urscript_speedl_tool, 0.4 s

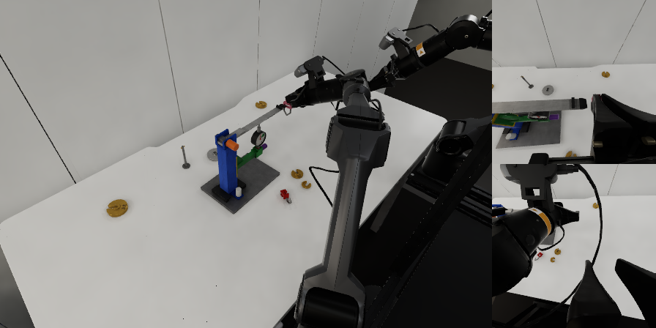R 347 406 737, -56 76 33, 60 9 79, 39. L 133 475 777, -62 52 59, 70 3 72, 8. Camera 686, 0 69 72, 100 0 0

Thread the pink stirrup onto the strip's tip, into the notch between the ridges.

speedl(in_tool([0.000, 0.000, 0.000, 0.00, 0.00, 0.00]), a=5) # right
rq_move(154) # right
speedl(in_tool([-0.002, 0.001, -0.002, 0.00, 0.00, 0.00]), a=5) # left
rq_move(255) # left
